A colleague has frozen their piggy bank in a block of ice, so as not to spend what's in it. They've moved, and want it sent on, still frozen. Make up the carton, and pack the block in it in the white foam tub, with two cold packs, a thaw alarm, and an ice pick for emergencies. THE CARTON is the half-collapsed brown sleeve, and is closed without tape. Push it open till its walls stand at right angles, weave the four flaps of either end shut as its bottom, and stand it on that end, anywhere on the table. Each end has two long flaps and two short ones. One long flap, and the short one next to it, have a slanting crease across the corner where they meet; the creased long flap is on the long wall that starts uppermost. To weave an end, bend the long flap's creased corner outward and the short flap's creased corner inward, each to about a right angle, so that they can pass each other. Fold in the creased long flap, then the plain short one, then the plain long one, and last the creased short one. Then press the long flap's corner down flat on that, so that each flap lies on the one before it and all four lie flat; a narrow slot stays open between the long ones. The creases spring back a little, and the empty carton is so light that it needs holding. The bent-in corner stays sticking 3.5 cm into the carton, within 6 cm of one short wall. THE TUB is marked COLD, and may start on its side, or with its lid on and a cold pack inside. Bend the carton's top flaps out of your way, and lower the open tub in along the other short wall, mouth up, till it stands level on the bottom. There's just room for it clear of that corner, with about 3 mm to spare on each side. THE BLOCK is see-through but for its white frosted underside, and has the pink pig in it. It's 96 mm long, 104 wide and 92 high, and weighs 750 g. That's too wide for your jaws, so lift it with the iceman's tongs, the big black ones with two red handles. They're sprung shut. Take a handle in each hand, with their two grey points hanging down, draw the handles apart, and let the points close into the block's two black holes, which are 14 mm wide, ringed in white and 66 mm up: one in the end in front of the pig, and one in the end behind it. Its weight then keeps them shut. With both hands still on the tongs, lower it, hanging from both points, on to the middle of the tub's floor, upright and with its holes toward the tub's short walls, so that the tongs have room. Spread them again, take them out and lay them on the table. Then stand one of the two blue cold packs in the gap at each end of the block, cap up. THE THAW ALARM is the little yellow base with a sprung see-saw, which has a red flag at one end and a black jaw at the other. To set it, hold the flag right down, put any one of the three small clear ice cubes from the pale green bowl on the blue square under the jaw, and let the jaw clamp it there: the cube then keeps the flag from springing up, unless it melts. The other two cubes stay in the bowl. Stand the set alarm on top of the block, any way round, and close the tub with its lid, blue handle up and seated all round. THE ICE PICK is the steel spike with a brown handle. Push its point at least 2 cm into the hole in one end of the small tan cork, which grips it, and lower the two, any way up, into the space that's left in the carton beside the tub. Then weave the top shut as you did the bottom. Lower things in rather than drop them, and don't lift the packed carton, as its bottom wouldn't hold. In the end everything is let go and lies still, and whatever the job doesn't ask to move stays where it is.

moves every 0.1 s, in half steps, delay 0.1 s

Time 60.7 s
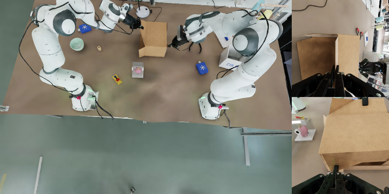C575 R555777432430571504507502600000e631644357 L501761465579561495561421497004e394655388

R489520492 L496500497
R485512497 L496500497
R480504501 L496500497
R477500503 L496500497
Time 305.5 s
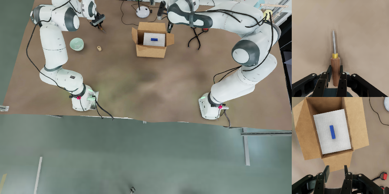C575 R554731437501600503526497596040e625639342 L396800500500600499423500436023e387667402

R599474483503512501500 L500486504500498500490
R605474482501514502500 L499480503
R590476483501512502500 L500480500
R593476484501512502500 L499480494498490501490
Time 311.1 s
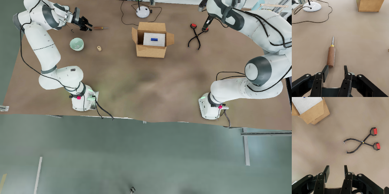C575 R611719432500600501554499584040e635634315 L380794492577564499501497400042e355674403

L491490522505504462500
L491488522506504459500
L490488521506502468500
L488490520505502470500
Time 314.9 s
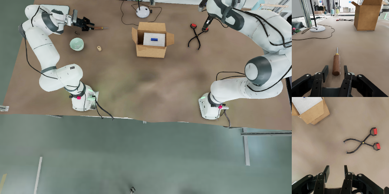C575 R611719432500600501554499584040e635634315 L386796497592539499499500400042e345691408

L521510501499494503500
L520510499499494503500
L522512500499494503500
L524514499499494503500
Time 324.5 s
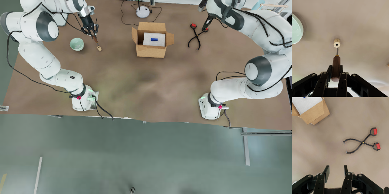C575 R611719432500600501554499584040e635634315 L402761442513591461595499530022e380639365

L497500513
L496498509
L496498509
L496498509
L496498509
L496498509
L496498509
L497498508
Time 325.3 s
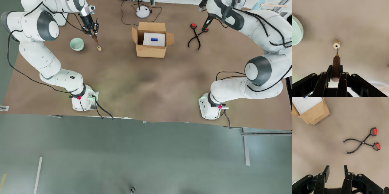C575 R611719432500600501554499584040e635634315 L402762443513592462595499530022e380639366

L498498505
hold
hold
L498498496
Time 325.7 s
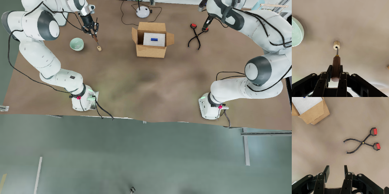C575 R611719432500600501554499584040e635634315 L402762444513592462595499530022e380640367

L498498496
L498498496
L500498496
L500498496
L500498496
L499504494497502499490
L498510492495500498490
L496512493495500498490
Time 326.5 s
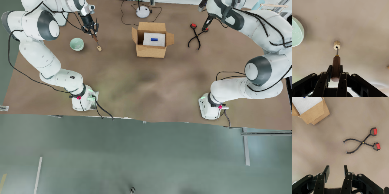C575 R611719432500600501554499584040e635634315 L402762444512591461595500530022e380640367

L497516495494500496490
L498516496495502494490
L499512498495502494490
L502508499496502493490
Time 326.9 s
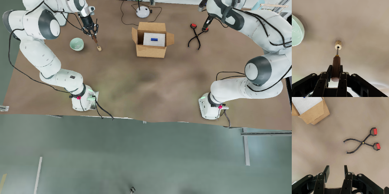C575 R611719432500600501554499584040e635634315 L401764443512590459595501531022e380641369

L504502500499502494490
L506500499499502494490
L508498498501504493490
L508498498501504493490
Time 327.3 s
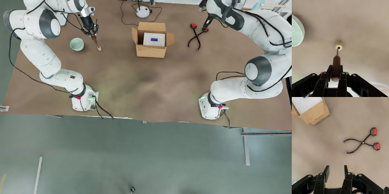C575 R611719432500600501554499584040e635634315 L400765443512590458595501531022e381641370

L508498498501504493490
L508498498501502493490
L508498498499502494490
L508498498499502494490
L508498498499502494490
L506498499499502494490
L507498501
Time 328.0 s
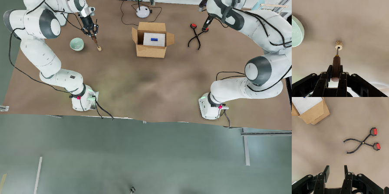C575 R611719432500600501554499584040e635634315 L400765443512590458595501530022e381641370

L507498501
L507498501
L506498499
L506498499
L506500499
L506500499
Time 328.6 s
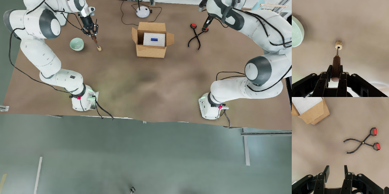C575 R611719432500600501554499584040e635634315 L400765443512590458596500529022e381641370

L506500499
L507500501
L507500501
L506500499
L504500500
L504498500
L504498500
L509498500
L513498500
L513500498
L511500499
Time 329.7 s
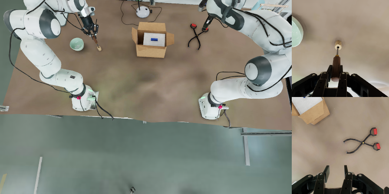C575 R611719432500600501554499584040e635634315 L401765443513590458596500529022e381641370

L511500499
L511500499
L511500499
L511500499
L508500498
L506500499
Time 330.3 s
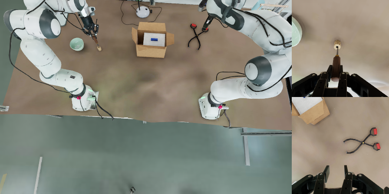C575 R611719432500600501554499584040e635634315 L402765443514590458595499530022e381641370

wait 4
L500504500
L499508498
L498512496
L498516496
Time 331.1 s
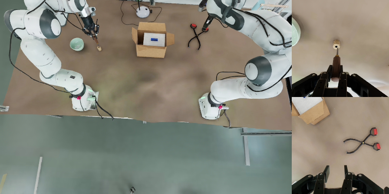C575 R611719432500600501554499584040e635634315 L402765443514589457596499529022e381641370

L496516497
L496518497
L496516497
L496516497
L496516497
L496516497
L496516497
L496516497
L496516497
L496516497
L496516497
L496510500
L494504501
L492498502504498503490
L490492503
L490492503
L490492503
L490492503
L491492505
L491492505
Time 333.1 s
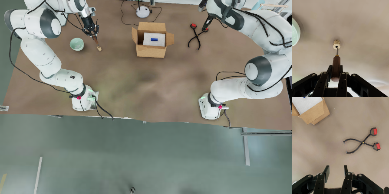C575 R611719432500600501554499584040e635634315 L402766443515589457595498530022e381641371

L494492501
L497492499
L498492496
L498492496
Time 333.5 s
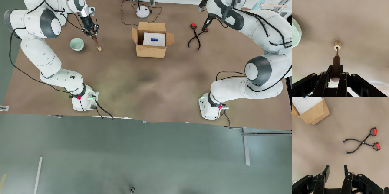C575 R611719432500600501554499584040e635634315 L401766444515590458595498530022e381641370

L498492496
L498492496
L498492496
L498492496
L498492496
L498492496
L495496496
L495498494
L495500494
